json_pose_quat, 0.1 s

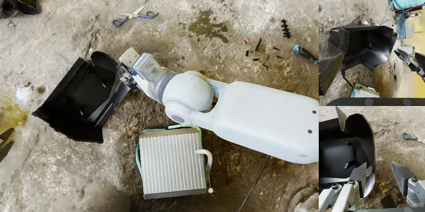R 521 34 212, 46 44 -77, 76 -64 9, 39. L 320 297 268, 80 -41 -44, 28 -39 87, 100. Camera 306 8 878, 14 -11 -98, -1 -99 11
{"right": {"position": [0.521, 0.034, 0.212], "rotation": [0.104, -0.848, -0.410, -0.320], "gripper": 0.039}, "left": {"position": [0.320, 0.297, 0.268], "rotation": [0.418, 0.769, 0.360, 0.323], "gripper": 0.100}}

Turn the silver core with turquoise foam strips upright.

{"right": {"position": [0.506, 0.018, 0.214], "rotation": [0.128, -0.856, -0.400, -0.301], "gripper": 0.046}, "left": {"gripper": 0.101}}
